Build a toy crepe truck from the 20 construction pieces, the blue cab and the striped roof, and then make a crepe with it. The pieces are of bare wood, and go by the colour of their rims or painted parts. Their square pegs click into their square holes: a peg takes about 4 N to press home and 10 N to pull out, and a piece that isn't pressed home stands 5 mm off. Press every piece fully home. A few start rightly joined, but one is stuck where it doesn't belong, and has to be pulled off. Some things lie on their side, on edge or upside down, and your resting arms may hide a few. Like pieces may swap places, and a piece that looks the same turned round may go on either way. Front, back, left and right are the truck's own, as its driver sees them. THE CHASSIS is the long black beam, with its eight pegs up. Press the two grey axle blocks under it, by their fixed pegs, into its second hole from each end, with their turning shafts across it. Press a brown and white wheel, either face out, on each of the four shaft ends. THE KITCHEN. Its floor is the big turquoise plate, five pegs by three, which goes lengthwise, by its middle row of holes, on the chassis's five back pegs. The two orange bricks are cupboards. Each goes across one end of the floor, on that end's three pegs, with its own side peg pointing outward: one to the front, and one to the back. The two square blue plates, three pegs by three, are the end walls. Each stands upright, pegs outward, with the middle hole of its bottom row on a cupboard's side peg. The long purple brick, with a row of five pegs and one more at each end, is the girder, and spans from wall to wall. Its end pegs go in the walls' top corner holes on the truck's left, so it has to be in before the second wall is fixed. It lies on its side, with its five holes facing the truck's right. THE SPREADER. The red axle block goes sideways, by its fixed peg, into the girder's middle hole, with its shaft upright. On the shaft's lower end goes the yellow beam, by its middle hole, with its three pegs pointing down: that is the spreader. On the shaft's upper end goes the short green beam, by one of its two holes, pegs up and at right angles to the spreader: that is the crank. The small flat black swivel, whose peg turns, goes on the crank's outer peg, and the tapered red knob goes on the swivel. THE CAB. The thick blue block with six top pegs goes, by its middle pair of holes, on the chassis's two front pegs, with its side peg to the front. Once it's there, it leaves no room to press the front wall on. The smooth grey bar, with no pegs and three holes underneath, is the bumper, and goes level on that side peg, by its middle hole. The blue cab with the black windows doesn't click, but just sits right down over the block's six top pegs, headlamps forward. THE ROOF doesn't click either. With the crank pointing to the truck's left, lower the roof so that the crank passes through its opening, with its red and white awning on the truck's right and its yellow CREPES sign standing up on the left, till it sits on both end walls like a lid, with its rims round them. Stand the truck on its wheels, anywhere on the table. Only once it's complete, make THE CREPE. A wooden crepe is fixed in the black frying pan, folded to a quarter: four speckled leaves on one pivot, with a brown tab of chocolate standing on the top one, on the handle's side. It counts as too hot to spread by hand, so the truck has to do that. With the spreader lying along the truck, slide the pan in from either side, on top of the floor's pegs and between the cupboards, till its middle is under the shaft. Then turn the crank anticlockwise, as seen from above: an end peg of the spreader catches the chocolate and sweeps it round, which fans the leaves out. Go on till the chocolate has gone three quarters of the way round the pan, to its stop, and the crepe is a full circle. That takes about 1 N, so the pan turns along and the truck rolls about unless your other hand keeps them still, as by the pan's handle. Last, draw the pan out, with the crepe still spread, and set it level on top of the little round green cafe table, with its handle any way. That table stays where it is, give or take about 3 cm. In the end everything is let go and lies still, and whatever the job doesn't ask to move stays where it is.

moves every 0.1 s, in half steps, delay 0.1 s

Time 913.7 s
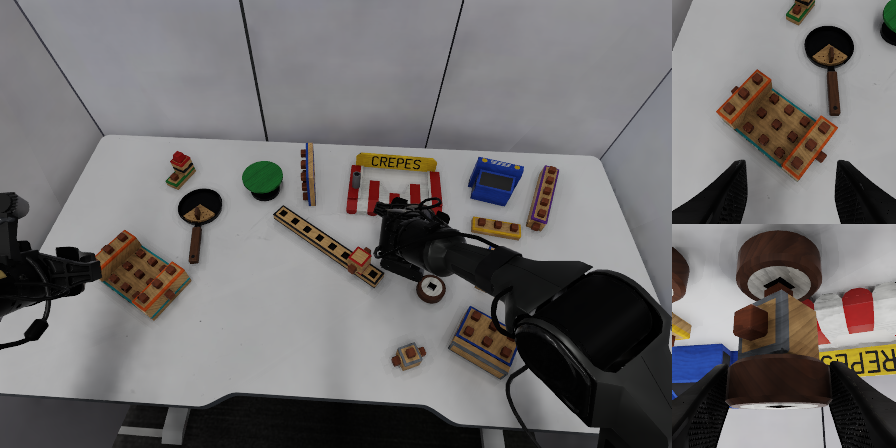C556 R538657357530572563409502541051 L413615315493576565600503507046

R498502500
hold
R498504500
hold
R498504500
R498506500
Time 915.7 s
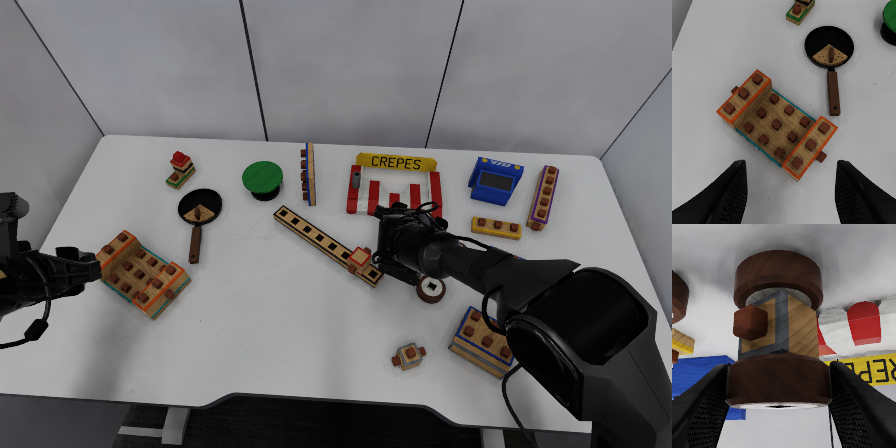C556 R539661357531572562410501544051 L413615315493576565600503507046

R498492506504498498490
R498496504
hold
hold
hold
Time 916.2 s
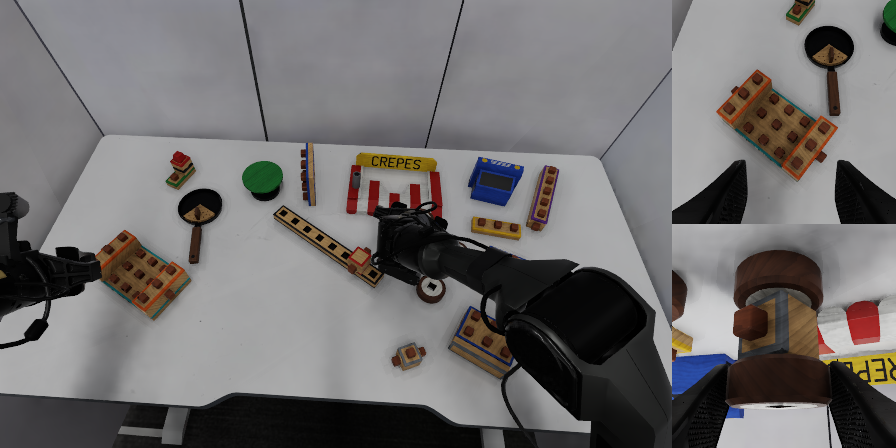C556 R539661357531571563410501544051 L413615315493576565600503507046

hold
R500500500498498500517
R500500500500498500517
R500500500500500500515
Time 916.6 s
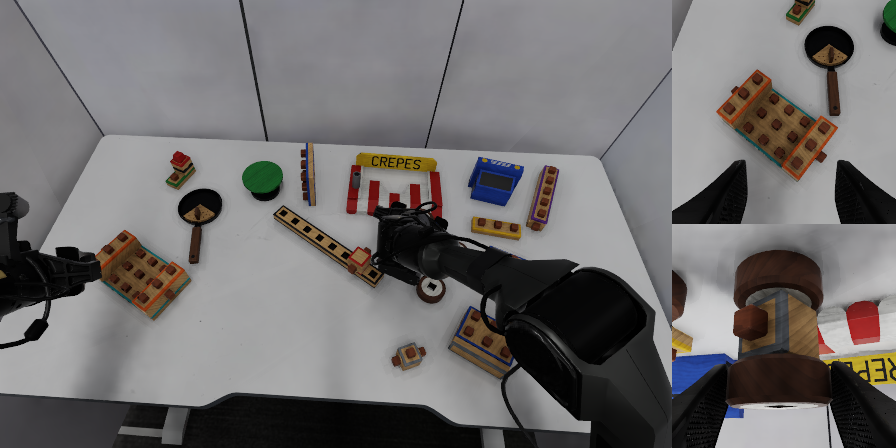C556 R539661357531571563410501544059 L413615315493576565600503507046

hold
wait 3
R496492494
R491486491
R487476483
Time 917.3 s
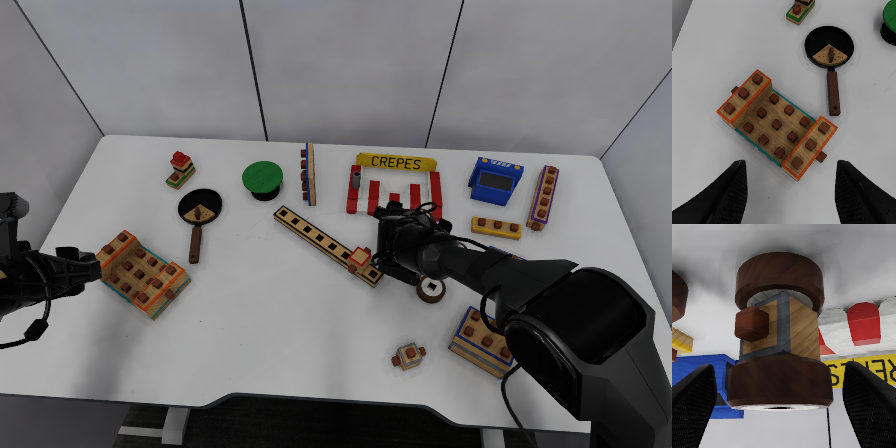C556 R538661357531571563410502543067 L413615315493576565600503507046

R486466475
R484450469502502504500
R481442467504504504500
R475440462505510512500
